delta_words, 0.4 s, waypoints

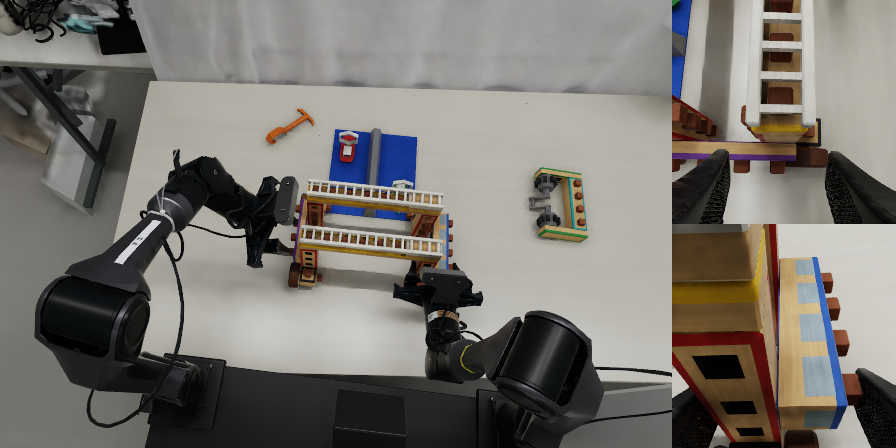R 209 875 282, 7 49 87, 100 1 -9, 74. L -74 789 315, 52 85 -5, -11 0 -99, 55. Camera 950, 2 92 39, 100 -2 0

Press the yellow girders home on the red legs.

R right 0 tipaway 0 close 40 L right 24 up 1 near 2 tipaway 0 close 1
